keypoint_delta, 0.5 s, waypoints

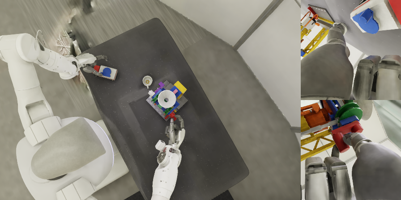R 116 1085 80, -34 -36 87, -52 -70 -49, 16, tips -45 -86 192, -43 -107 192, -23 -77 97, -4 -81 91, 15 -88 82. L -293 1212 391, 53 82 -21, 29 6 96, 84, tips -56 51 200, -56 151 198, -21 75 100, -1 76 94, 18 83 84. Camera 1322, 0 99 16, 100 0 0

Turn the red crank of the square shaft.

R500500500496495496504505503t500500500i500499500 L448526502501497516502506506t500500500i500500500
